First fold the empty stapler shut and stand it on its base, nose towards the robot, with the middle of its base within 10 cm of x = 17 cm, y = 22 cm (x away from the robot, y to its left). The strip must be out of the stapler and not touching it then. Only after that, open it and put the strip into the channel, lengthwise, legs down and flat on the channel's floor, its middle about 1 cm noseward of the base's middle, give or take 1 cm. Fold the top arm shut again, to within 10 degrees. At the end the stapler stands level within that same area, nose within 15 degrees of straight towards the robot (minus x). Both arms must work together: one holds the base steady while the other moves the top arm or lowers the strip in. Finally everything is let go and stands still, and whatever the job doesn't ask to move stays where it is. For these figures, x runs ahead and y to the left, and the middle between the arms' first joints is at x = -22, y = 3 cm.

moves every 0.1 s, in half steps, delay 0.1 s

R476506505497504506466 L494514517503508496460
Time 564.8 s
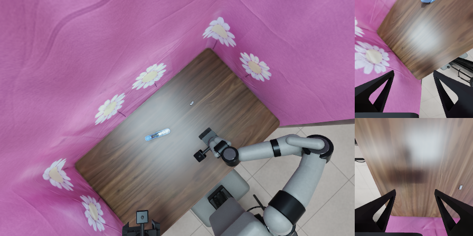C586 R542779239503600498434503575089e617691237 L464729163479595522598522500089e496662080

R455512511493508511466 L490530533507516491460
R436518518492510515479 L485544546507522487460
R433522512490512515500 L484548548507524487460
R443522509490510515500e471530514 L487542542507520487461
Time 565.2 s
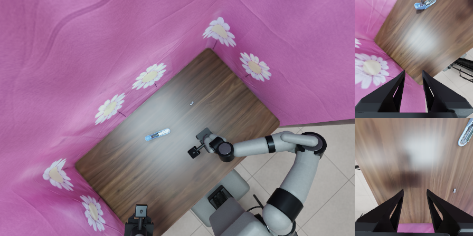C586 R532780242494600495439501579053e613695240 L461734170486595529598518489030e493663082

R443520509490510515500e471528512 L489542540507520487478
R437518516492510515500 L483544546509522489500
R427512517492510517500 L485546544507522487500
R434522508488510516500 L489546544507522487500e470512536
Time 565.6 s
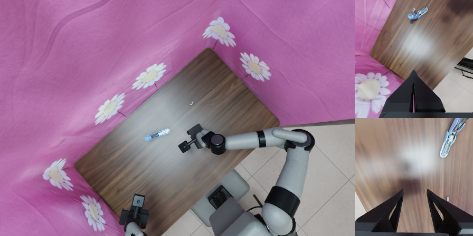C586 R519782246482598490445499583054e608702242 L458741179498593536596512475000e486666088

R435526510488512516500 L485546546508524487500e468516538
R435522512490512517500 L487542544507524489500
R435520510490510517500 L484536550509524491500
R433522510490510517500 L489548546507524487500
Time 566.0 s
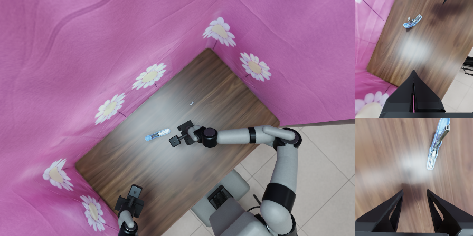C586 R505785249470594485452498588054e601711243 L455748189510591541591507460000e480670095

R433522512490512515500 L489550542505522487500
R433522510490512515500 L489550544507524487500
R431520510488512518500 L488552548508526485500
R441518509490510515500 L489550540507522487500
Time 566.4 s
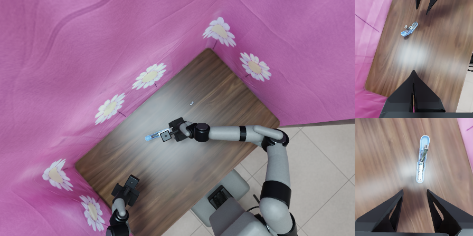C586 R492788252457589482459498591054e594721243 L451756199524587543584504446000e472677103

R450518506491508511500 L493552541505524487500
R455516507493506511500 L492552547506528485500
R463512507495506511500 L491546541507522487500
R482510504498504504500 L497552539507522487500
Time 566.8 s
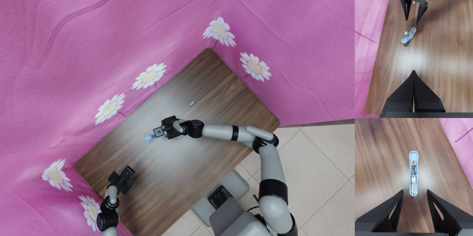C586 R481790254449583480464500593054e589727241 L447763209538582543574501433000e466688114

R496508500 L493554545507526487500
R502506504 L493550541505524487500
R504506503 L500548536505522487500
R504506503 L498544532505520489500
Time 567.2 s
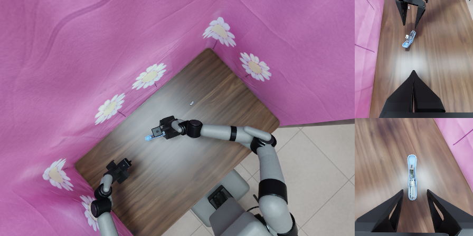C586 R479790254447582480465500594054e587728241 L444771218550577540562501422000e464700125

R504506503 L497540529505518491500
R502506504 L505536524503516492500
R502506504 L508526513501510494500
L507524509499508494500
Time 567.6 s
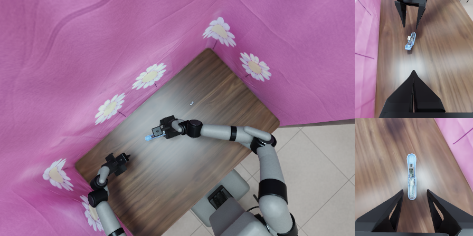C586 R480791255448583480465500594054e587728240 L443776225558572538554501416000e465709137

L501522506500508496500
L501522506502508496500
L507520505500508496500
L506520503500506496500
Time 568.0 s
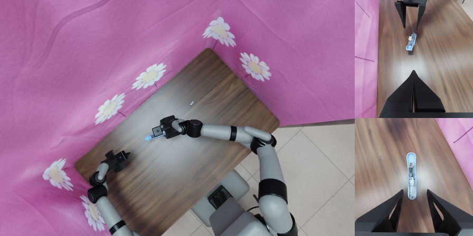C586 R480791255448583480465500594054e587728240 L442778227561571536550502413000e466712144

L504518503500506496500
L504518502500506496500
L506520501500506496500
L508518499
